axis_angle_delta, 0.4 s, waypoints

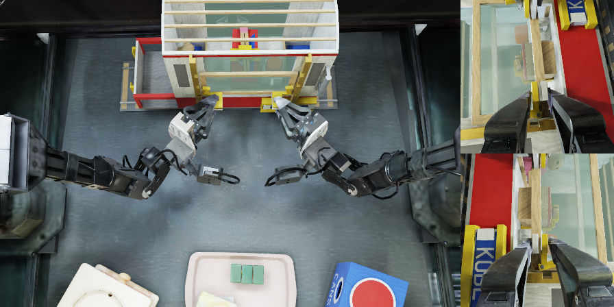R 183 -87 137, 75 66 -5, 5 3 100, 16. L 189 44 137, 74 -67 -7, -6 4 -100, 16. Camera -147 20 976, 26 -1 -96, -2 -100 0

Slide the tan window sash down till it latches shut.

right position: 0.1 0.0 -1.9; rotation: -0.71 -0.01 -0.70 0.7; gripper: 0.0
left position: 0.0 -0.1 -1.9; rotation: 0.94 -0.26 0.21 0.4; gripper: 0.0
